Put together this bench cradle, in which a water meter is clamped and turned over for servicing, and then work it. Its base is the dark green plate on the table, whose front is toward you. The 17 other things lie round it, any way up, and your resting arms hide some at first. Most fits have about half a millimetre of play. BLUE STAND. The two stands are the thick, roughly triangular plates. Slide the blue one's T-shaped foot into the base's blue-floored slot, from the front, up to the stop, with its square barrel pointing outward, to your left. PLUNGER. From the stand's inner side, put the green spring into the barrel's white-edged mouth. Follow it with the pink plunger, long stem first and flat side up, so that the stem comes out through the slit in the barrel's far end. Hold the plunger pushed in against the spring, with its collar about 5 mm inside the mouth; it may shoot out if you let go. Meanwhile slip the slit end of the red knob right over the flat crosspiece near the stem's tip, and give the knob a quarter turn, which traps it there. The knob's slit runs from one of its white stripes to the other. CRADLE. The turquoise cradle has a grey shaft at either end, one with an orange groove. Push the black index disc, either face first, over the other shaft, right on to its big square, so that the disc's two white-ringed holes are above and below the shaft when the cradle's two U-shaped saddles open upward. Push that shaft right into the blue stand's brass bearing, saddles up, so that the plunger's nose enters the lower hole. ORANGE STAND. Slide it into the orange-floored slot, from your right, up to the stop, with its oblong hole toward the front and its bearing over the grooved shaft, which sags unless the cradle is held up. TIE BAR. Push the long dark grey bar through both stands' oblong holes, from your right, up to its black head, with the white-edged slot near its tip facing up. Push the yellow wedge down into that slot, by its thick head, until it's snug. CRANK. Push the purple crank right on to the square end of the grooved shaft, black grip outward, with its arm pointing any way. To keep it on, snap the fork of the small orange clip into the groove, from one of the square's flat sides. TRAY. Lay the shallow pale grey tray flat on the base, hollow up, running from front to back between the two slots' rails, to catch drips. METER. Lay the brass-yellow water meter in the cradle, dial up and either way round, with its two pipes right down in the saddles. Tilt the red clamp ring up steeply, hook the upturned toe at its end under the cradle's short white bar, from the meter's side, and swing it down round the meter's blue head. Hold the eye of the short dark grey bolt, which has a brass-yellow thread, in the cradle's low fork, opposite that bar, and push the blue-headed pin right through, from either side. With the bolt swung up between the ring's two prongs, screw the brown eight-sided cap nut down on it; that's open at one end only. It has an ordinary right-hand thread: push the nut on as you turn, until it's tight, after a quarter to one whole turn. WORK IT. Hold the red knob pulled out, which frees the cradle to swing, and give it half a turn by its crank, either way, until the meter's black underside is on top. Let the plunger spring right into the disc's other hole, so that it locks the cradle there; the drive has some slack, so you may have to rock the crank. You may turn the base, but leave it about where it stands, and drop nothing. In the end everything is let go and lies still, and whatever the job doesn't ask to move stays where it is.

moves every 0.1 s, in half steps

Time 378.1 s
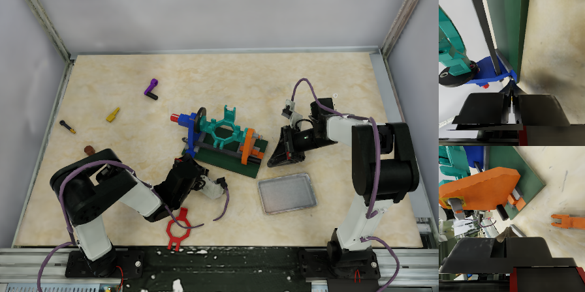C561 R527726361418557507557579522000 L470732373530546584482589458000

L520474541512500491500
L519478531510500492500
L514484520508500493500
L511490513507502495500
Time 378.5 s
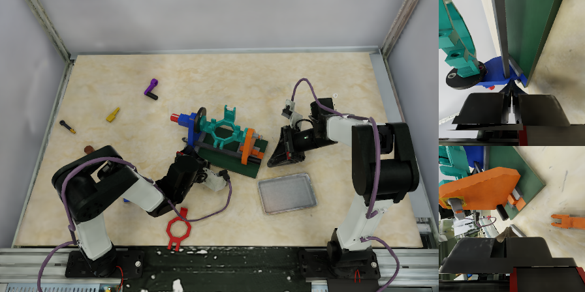C561 R527726361418557507557579522000 L471729377530541586485591461000

L508494510505502496500
L509494507505502496500
L507496508
L507496508
L507494508
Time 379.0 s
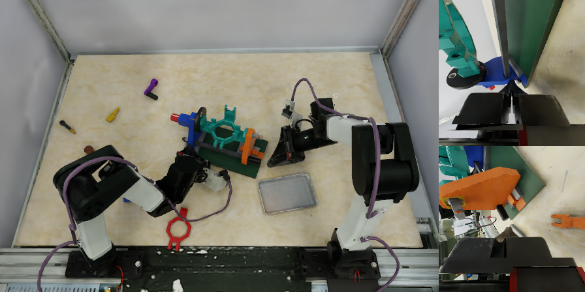C561 R527726361418557507557579522000 L472729378530541586485591462000

L507494508
L507494506
L506494504
L506494504
L490510480495500504500
L476526456488498509500
L460516453477496513500
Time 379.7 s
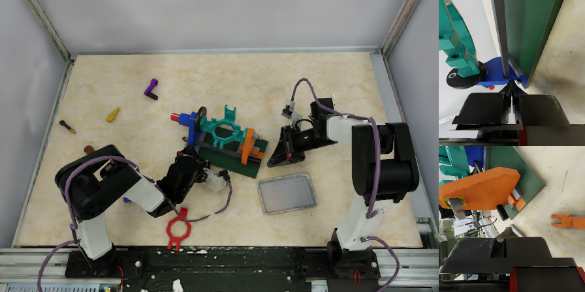C561 R527726361418557507557579522000 L471729377530541586485591461000

L441504452464492518500
L425478473453484512500
L415466490445478508500
L396466514432466503514
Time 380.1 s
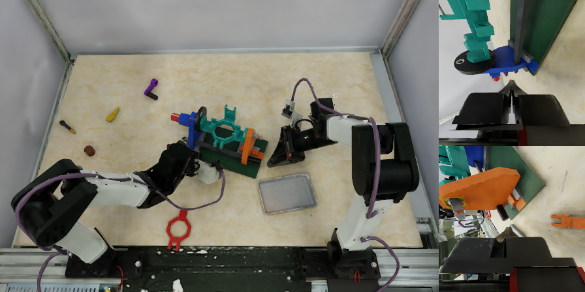C561 R527726361418557507557579522000 L464718379525550583489586451000

L385474519423460500510
L374488519414454493531
L366496513410450488521
L365510505408446480537
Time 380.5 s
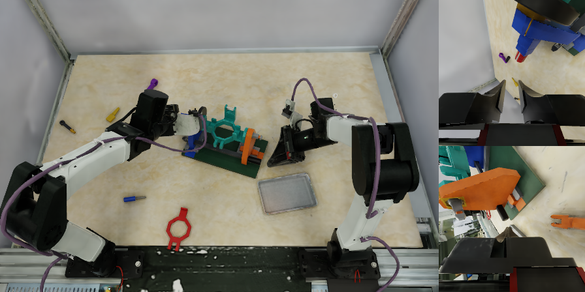C561 R527726362418557507557579522000 L446704394512568573512572431034

L369526499409442475523
L373542487409440469537
L379542480412438466522
L386546476418434459527
